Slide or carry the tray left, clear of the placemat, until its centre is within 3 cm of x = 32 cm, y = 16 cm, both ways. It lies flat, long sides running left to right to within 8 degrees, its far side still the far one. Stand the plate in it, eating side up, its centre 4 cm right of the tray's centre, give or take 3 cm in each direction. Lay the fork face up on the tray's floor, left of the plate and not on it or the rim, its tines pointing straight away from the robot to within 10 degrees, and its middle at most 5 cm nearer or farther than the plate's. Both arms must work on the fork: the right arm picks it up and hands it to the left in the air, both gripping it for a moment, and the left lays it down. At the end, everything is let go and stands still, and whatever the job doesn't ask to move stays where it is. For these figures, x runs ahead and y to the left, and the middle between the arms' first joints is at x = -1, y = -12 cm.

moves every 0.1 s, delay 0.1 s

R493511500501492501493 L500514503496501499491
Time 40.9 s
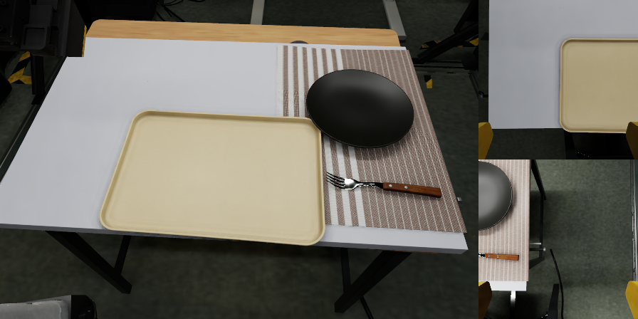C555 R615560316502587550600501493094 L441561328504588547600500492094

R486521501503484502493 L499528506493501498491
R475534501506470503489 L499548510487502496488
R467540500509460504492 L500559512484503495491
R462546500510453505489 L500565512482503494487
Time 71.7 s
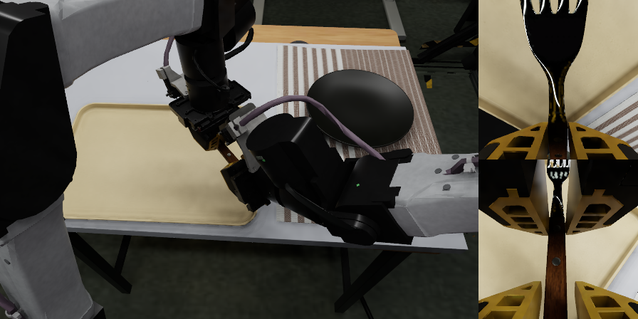C555 R497614323449558563578500563032 L490613331503600493579502562012

R499498501 L503496501
R499498501 L503496501
R498498501 L504496501
R504496494500502501500 L496492510
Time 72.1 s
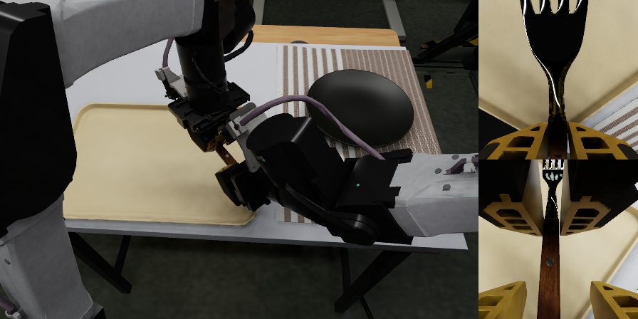C555 R497613323450558564578500562044 L489613331502600493579503562012

R510494488500504502500 L488489518
R527493483494513511500 L474488524501504497490
R541498479487521518500 L461490527501507497490
R558503481481526524500 L449495520499515497490
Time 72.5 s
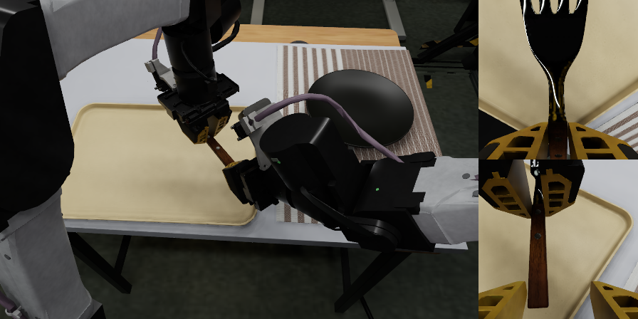C555 R502609321450555567582506556044 L483611335503600492578503562012

R569504485479529527500 L444498515497522497490
R576507491478530528500 L441502509496527496490
R581510499477532528500 L441505505495529496490
R580516502476531528496 L442508501495530495490
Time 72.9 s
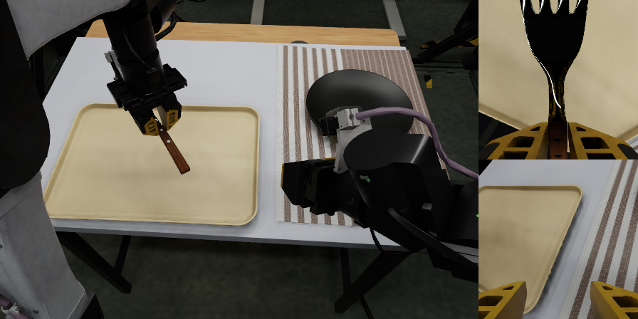C555 R524606317455553572589537527044 L463611338502599488586505551012

R577521501475529528500 L443511497494531495490
R573524505476527529500 L443516495494531495490
R570527507476525529500 L444520494494531495490
R563533515476523529500 L453522496494531495490
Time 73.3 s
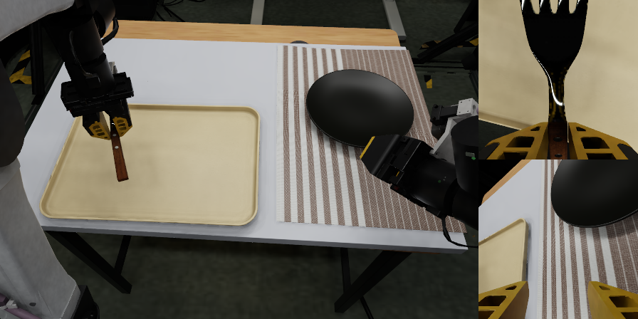C555 R553607322466554577575565487040 L443615337501598482596505528012

R555537522476521530500 L462522498495531495490
R532538522476520531500 L475519500496526496490
R513539518475519531500 L483517501497520496490
R496530513482512525500 L491511501498513496490
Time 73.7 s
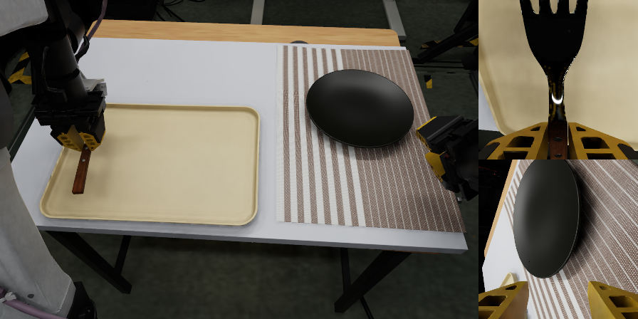C555 R574615331474560576545577454040 L432621336497597476600504502012

R492517514489508518500 L495507501499508497490
R492511508493503510500 L498504501500504497490
R495509503495501506500 L498503502500502497490
R497508501496499503500 L499502502
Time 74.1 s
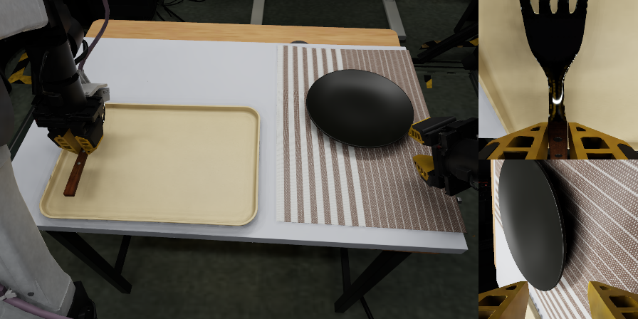C555 R573619335472563572528578443040 L430622336496597475600503494012

R497508500496499502500 L499502502
R497509500496499502500 L499502503
R497508500496499501500 L499502503
R497508499496498501500 L499502503
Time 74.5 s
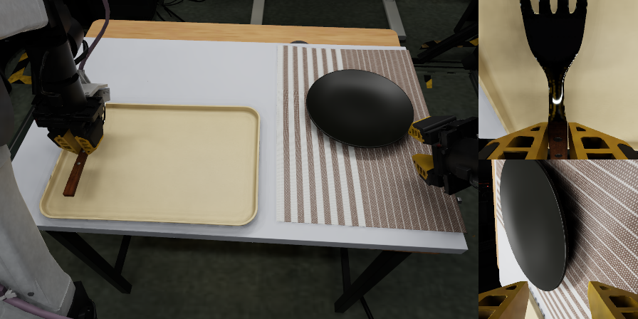C555 R573619335471562573526578443040 L430623336496597475600503493012

R497508499497498501500 L499502503
R497509499497498501500 L499502503
R498509499496498501500 L500502503
R498510498496498501500 L500502503
R498510498496498501500 L500502503
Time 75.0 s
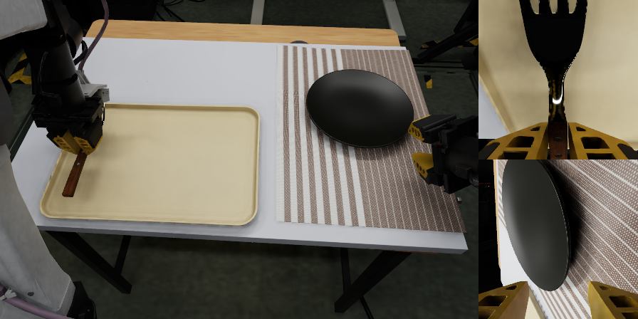C555 R572619336471562573525579444040 L430623336496597475600502493012

R498510498496498501500 L500502503
R498510498496499500500 L501501503
R494520499495498500500 L506508506501499496490
R490531501494497500500 L511515510502499494490
R487535506493497500500 L511520509501499494490
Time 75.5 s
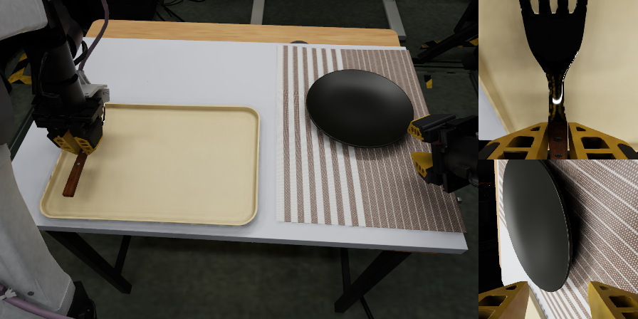C555 R572620337471561573525579444040 L430624337496597476600502493012

R486533510493497500500 L510523505500499494490
R483525515494496501500 L508521503499499494490
R482520519495496501500 L507518502499499494490
R485518516495497500500 L506514501500499495490
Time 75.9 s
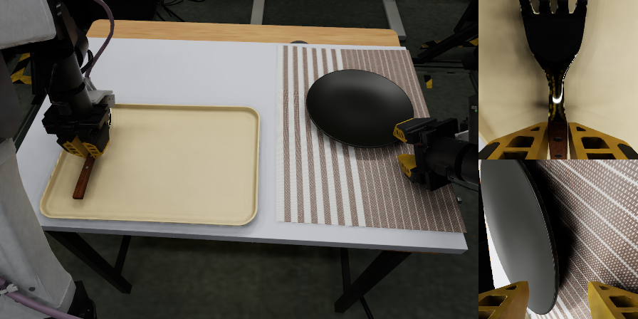C555 R570627342471564571526577441040 L430630339498597477600500493012

R488517513496499500500 L506511501500499495490
R489514508497499500500 L506507500500499496490
R491513506497499499500 L506505500500499496490
R495517497495499499460 L506503501500500496522
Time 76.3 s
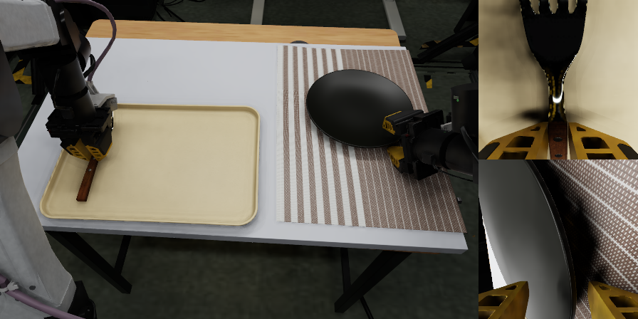C555 R568629347470565570526576441040 L430632339499597477600500494012

R499521489494499498460 L506502501500500496522
R500521488494499498485 L505495505502500496517
R500522486493499498491 L504488509504500496500
R500521486494499498491 L504479510505500497500
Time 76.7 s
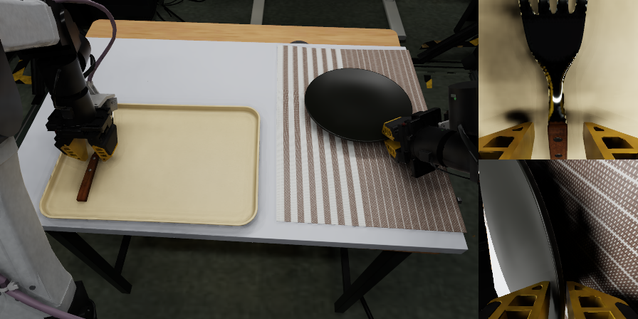C555 R567629348470564571525577441010 L431632339499597477600500494033

R501521485494499498491 L503470510505500497500
R499507491496499499491 L500458506510500498500
R497494497498499500491 L498447504514500498500
R498490495503498503491 L490431498519500498520
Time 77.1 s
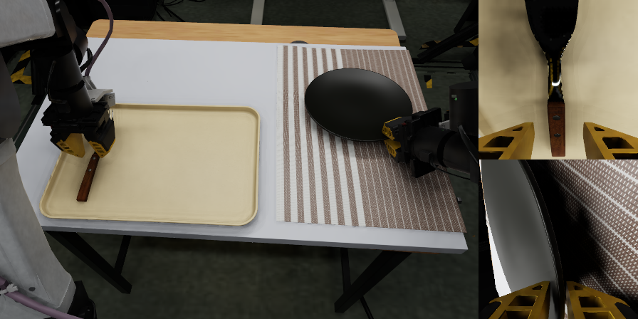C555 R567628348470563571525577442009 L431626339499597478600500493033

R499491492508498506492 L484424492521500498520
R499494489510498507493 L481435490522501498530
R499498487509498507495 L483448490522502498521
R498491494511498508495 L487466490516503498530
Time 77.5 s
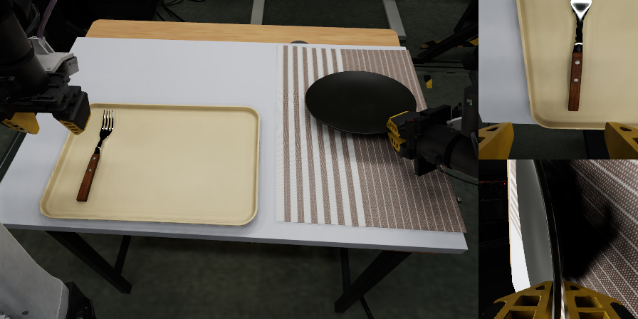C555 R567622347467552579521585452006 L424605335497600498600503496068

R497490497512497508495 L491478491511503497520
R484486494507497506495 L497488496507504497510
R471485490501498503495 L502492499505503497500
R452481485500495502495 L504493502504503497500
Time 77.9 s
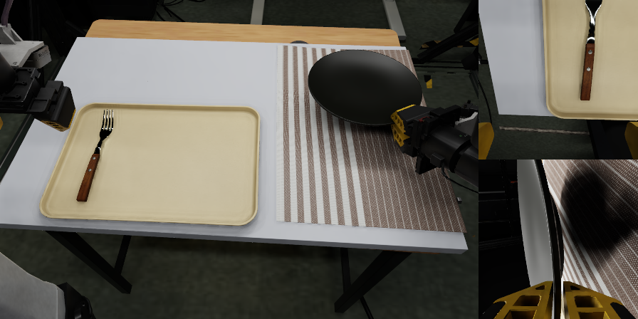C555 R566617347464539585516592464006 L420599332497600506600503495093

R439468486505492503495 L504493502504502497500
R435466490507492504495 L504493502504501497500
R435470491506493504495 L504493502504501497500
R435478489504493504495 L504493502504501497500
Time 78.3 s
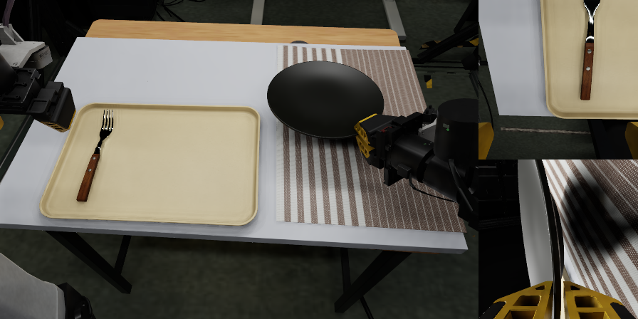C555 R546613340455540580520592465006 L420600332497600506600503494093

R435485487503493503495 L504493502504501497500
R434494487502493502495 L504493502504501497500
R434500485501493501495 L504493502504501497500
R434502485501493501495 L503493502504500498500
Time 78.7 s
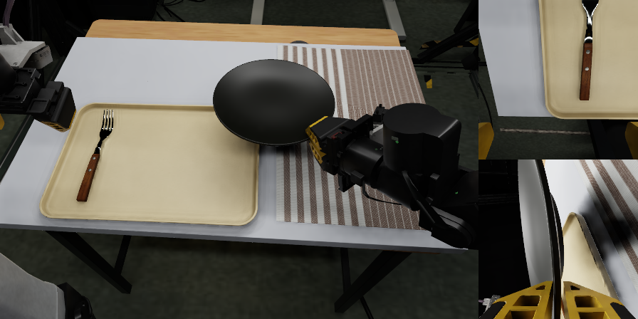C555 R524609334445536575521593471006 L420599332498600507600502493093

R434501485501493501495 L502494501503500499500
R434502485501492501495 L501497501
R434504484501492501495 L500498501
R442505485502491502495
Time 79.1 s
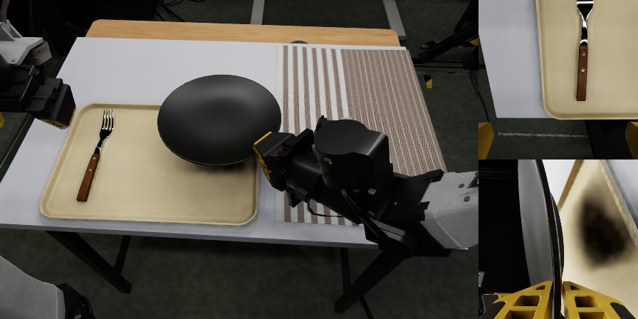C555 R503611328437536569524593473006 L421598332500600509600501493093

R450505487502490502495
R464504492502494502495
R470500495502497502495
R478497496502498502495
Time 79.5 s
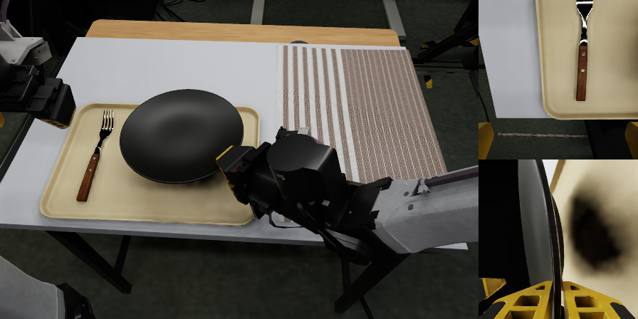C555 R490614325432536564527593475006 L421598332500600509600501493093

R485496498502499502495
R494498501
R499500502501499501495
R498501502
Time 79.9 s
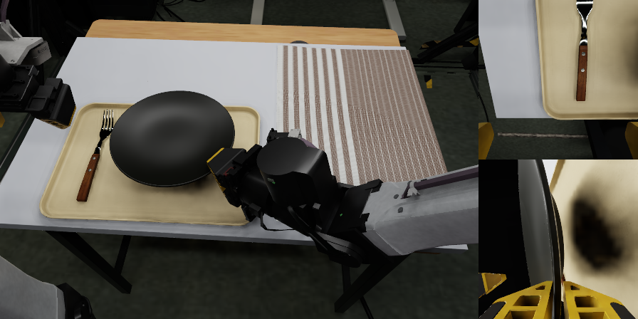C555 R487614324431535563526593476006 L421598332500600509600501493093

R497501499
R497501499
R497502499
R497502499
R497502499
R497502499
R497502499
R498503499
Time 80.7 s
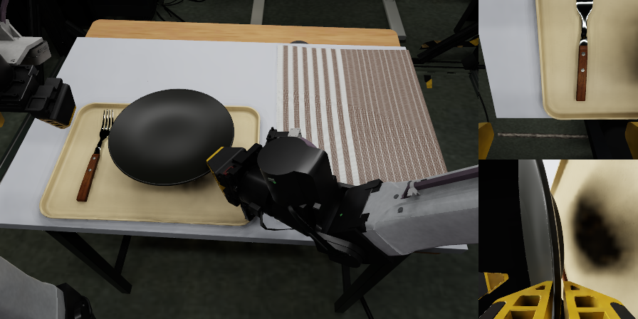C555 R487613324431534563525594477006 L421598332500600509600501493093

R498504499
R498504499
R499503499
R499503499
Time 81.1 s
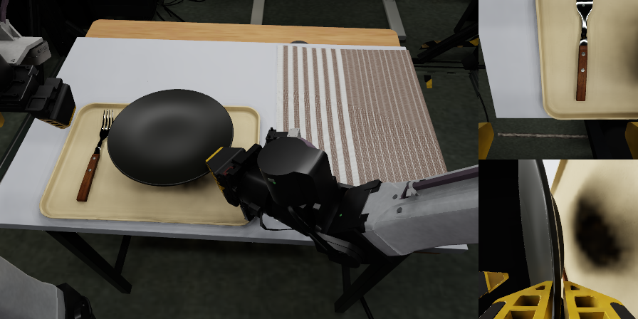C555 R487613324430534563525594477006 L421598332500600509600501493093

R499502499
R499502499
R496505500497498497495
R494508500494498495495
R494513501492498493495
R493511503493499494495
R494510504493499495495
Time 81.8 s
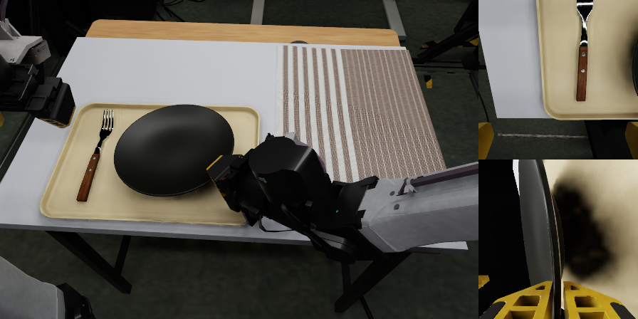C555 R487619322433545559534589471006 L421598332500600509600501493093

R496510504493500495495
R500513502494500497495
R503516501496501499495
R502518502495501496514
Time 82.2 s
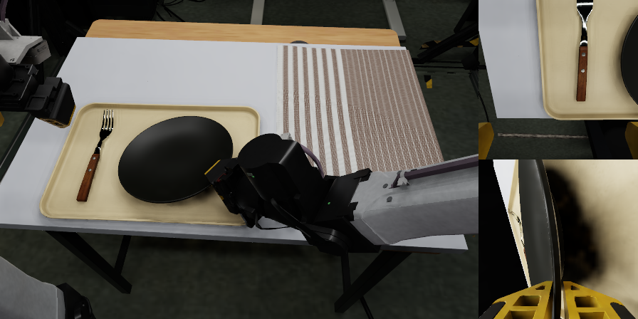C555 R487622322435552556539586467006 L421598332500600509600501493093

R500520502493501493509
R502525501491501491516
R502526501490501491508
R504527500490501491515
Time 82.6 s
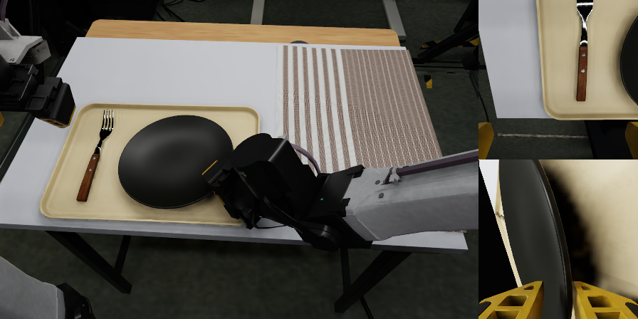C555 R487626322439558553545581462021 L421598332500600509600501493093

R505528499490500490511
R505522499492500493505
R505519499494501495500
R511512492497501496500
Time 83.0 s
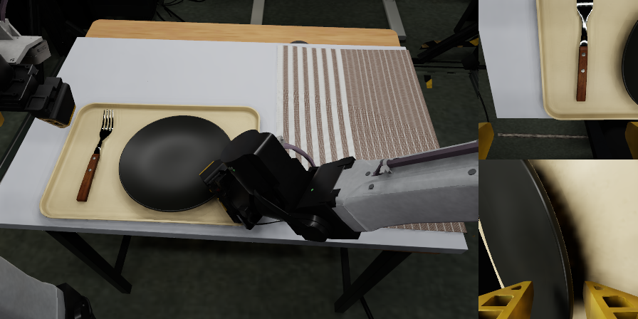C555 R487629322442565549549576458034 L421598332500600509600501493093

R516506486498501497500
R527497478498502497500
R535489473498502497500
R535477473499502498512
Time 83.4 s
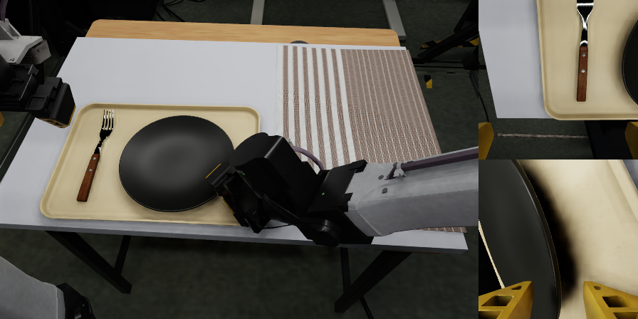C555 R491628319442565549549576457034 L421598332500600509600501493093

R533471474500502498512
R528466477500502498530
R525465481500502498525
R519472486500502499536
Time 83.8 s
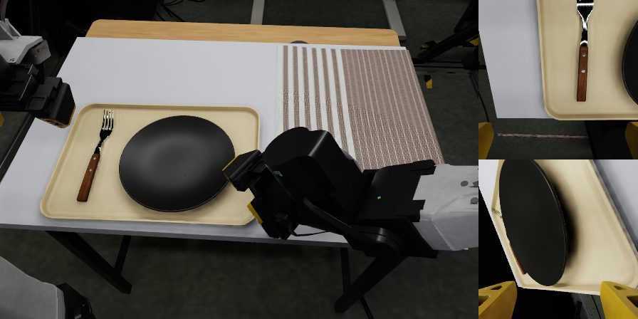C555 R498617313442564550548577458058 L421598332500600509600501493093

R515481489500502499525
R512496491499502497512
R510506492498502496500
R508510493498502496500
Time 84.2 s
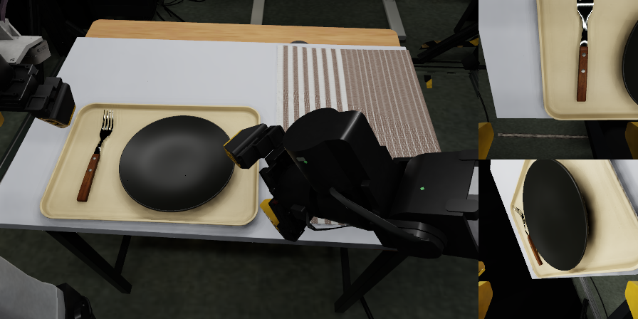C555 R501605311440561552545579459093 L421598332500600509600501493093

R508510494498502496500
R508510494498501495500
R508511493498501495500
R508510494498501496500
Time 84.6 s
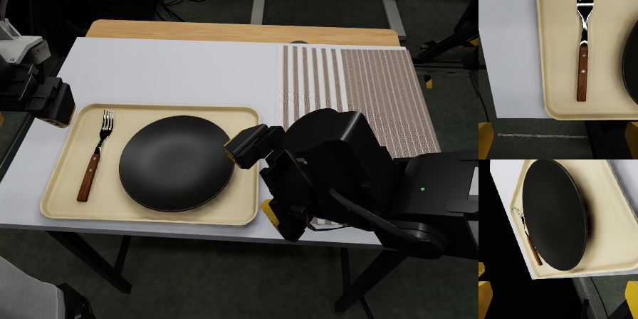C555 R501606311440561552545579459093 L421598332500600509600501493093

R507509494498501496500
R507509494498501496500
R507509494498501496500
R507509494498501496500
R507509494498501496500
R506507495499501497500
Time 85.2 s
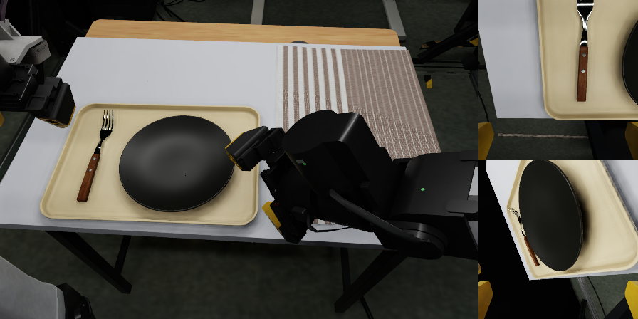C555 R502606311441562551546578458093 L421598332500600509600501493093

R505505497
R504503498
R503502499
R503503499
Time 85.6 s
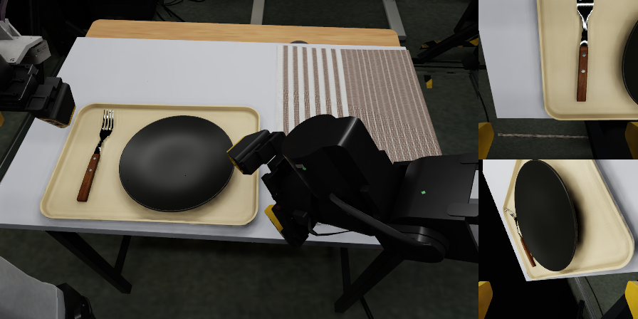C555 R503607310442564551547577457093 L421598332500600509600501493093

R502503499
R502503498
R502503498
R502503499
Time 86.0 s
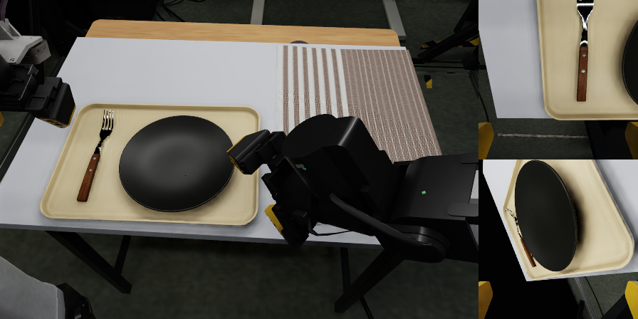C555 R503607310442564551547577457093 L421598332500600509600501493093

R502503499
R502503499
R503503499
R502503499
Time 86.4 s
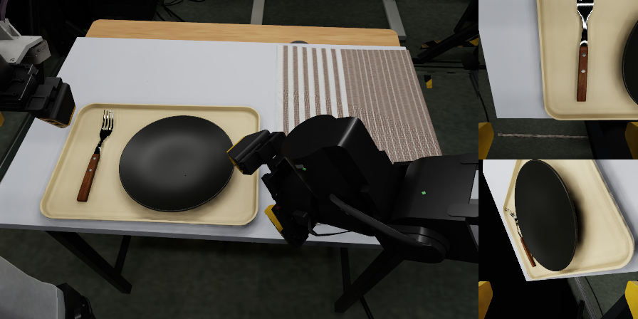C555 R503607310442564551547577457093 L421598332500600509600501493093

R502502499
R502502499
R502502499
R502502499
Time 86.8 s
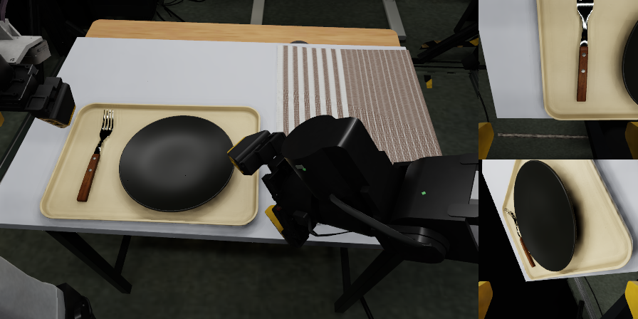C555 R503607310443564551547577457093 L421598332500600509600501493093

R502502499
R502502499
R502502499
R502502499
R501501499
done
